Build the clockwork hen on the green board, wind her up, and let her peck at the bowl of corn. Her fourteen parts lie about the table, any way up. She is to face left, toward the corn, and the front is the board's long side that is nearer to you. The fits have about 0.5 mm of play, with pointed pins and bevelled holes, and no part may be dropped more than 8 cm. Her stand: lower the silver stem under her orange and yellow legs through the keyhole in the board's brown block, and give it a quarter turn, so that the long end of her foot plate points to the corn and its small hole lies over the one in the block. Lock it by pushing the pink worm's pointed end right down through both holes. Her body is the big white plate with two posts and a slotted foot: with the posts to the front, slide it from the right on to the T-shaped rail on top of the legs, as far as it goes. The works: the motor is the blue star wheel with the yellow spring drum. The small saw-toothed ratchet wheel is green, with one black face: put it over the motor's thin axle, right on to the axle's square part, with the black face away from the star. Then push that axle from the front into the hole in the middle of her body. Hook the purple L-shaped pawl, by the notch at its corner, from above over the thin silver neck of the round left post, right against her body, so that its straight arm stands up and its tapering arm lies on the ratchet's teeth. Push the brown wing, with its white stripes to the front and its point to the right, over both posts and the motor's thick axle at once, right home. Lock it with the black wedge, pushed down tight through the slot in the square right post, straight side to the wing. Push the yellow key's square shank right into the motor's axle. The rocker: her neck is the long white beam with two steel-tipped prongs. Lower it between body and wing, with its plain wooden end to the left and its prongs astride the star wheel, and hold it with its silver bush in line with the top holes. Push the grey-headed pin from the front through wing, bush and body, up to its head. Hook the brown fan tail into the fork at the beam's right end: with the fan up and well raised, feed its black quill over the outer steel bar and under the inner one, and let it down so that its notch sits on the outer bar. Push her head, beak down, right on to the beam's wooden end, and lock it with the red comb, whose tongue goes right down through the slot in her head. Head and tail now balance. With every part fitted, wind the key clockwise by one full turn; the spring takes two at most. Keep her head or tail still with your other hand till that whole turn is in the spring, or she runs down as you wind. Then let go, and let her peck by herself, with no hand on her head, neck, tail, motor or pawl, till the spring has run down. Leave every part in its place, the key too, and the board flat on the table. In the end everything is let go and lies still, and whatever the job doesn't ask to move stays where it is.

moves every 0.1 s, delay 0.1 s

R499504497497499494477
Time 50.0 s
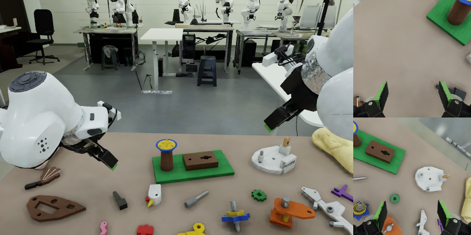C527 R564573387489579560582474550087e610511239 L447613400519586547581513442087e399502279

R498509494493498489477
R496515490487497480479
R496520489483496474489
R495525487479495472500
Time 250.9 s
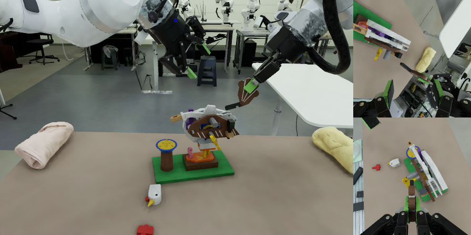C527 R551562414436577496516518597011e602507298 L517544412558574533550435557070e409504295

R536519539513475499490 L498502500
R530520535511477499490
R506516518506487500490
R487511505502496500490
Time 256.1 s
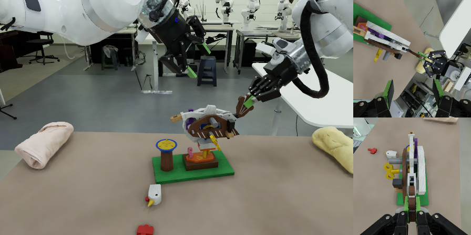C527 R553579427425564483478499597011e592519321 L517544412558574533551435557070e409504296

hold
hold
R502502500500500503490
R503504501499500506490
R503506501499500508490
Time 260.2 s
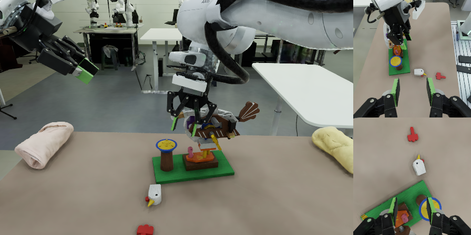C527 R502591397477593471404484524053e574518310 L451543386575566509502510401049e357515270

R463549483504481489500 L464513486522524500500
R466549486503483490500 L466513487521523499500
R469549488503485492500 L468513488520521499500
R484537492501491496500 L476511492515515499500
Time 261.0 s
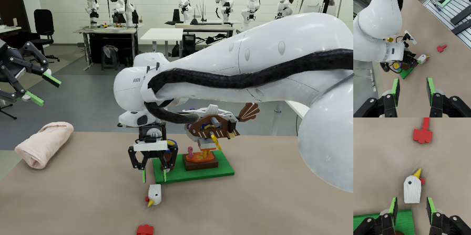C527 R484622387503597474400500491053e558531314 L431550377578562500459552425049e338532265

L499502502
L499502502
L499501502
hold
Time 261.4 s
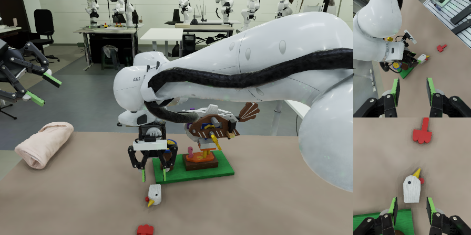C527 R484622387502597474400500491053e558530314 L431551378578562500459552425049e338532266

hold
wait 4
R500512497
R500524494
R500530493
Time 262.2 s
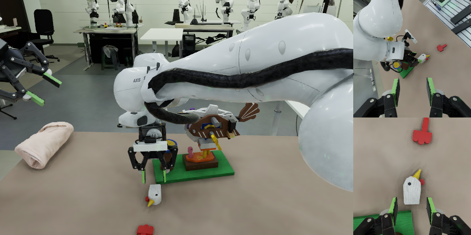C527 R484625386503596473400500491053e558531314 L431551378578562501459552425049e338532266

R500525494
R500515495
R500511497
R500505499
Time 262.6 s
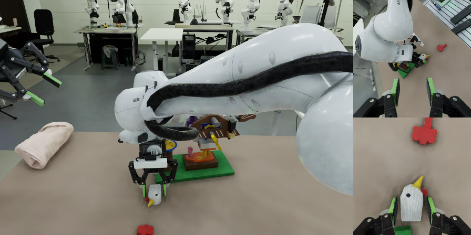C527 R484634384503596473400500492053e557531314 L431551378578562500459552425049e338532266

hold
R500500500501500500460
R500500500501500500460
R501500499500500500460
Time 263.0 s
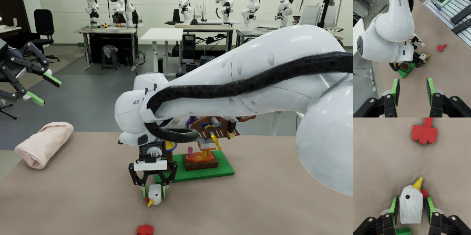C527 R484635384502596474400500492045e557531314 L431551378578562500459552425049e338532266

R501500500500500500460
R501500500500500500464
R500500500500499500464
R500500500500499500464
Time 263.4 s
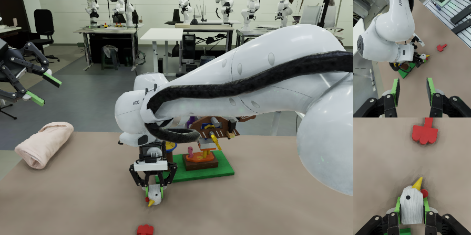C527 R484635384502597474400500491036e557531313 L431551378578562500459552425049e338532266

hold
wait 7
R500487500
R500474500
R501467500
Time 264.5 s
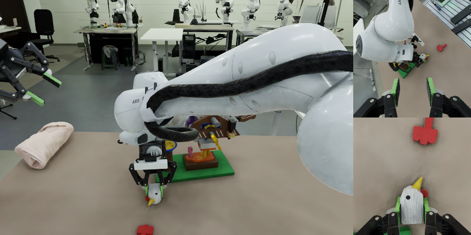C527 R484632384503597474400500491036e557531313 L431551378578562500459552425049e338532266

R501470499
R500487500
R500497500
R501503500
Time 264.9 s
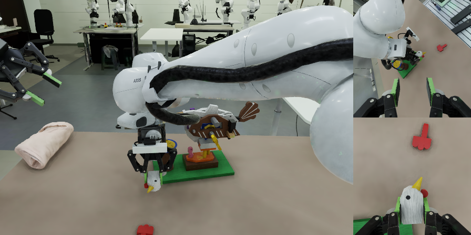C527 R484622384503597474400500491036e560528312 L431551378578562500459552425049e338532266

hold
hold
hold
hold
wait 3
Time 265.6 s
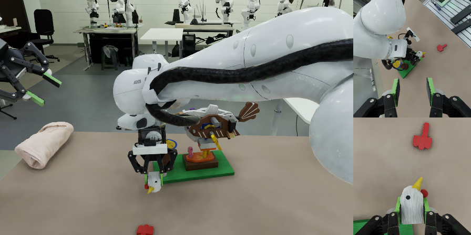C527 R484623384503597474400500491036e560528312 L431551378578562500459552425049e338532266

R499495499498506501490
R499490498497512501490
R498481496493520502490
R498475494491526502490
R497473494488529501490 L510502500500500500493
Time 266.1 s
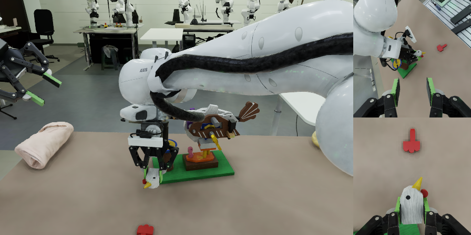C527 R484618383494595468401499514036e562527313 L431551378578562500459552425049e339532266

R498474494486530500490 L520504500500500500493
R496476494485529499490 L537512500500499500494
R496476495485529499490 L546518499
R496475493483528498490 L551526499
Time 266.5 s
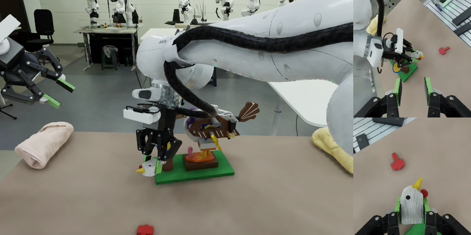C527 R483607381477587456417506556036e566525314 L441554378578563500459551425042e340530269

R497476493481527497490 L551530500
R498478494480526496490 L544530500
R496478496480525496490 L537528500
R496478494478524495490 L524520501
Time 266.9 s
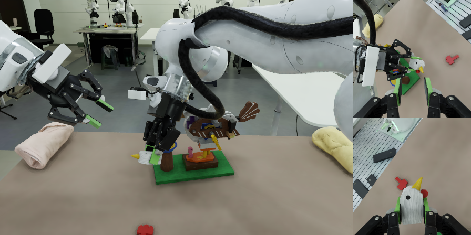C527 R481597379461575446447529579036e570524316 L461567377577563500459551424042e343525277

R497479494477523495490 L517514501
R498481495476522494490 L508506501
R497481494476521494490 L502502500
R497482494476518494490
